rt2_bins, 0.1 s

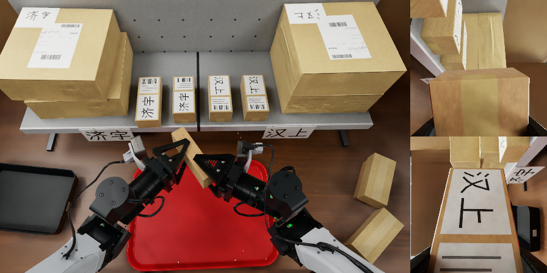R 258 7 246, 47 88 -4, -4 -3 -100, 56. L 294 43 244, 75 -66 -1, 1 -1 100, 56. Camera 51 0 784, 46 -1 -89, 1 -100 1

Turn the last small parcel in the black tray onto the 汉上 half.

0 127 129 127 128 128 129 212 127 127 127 128 128 127 212
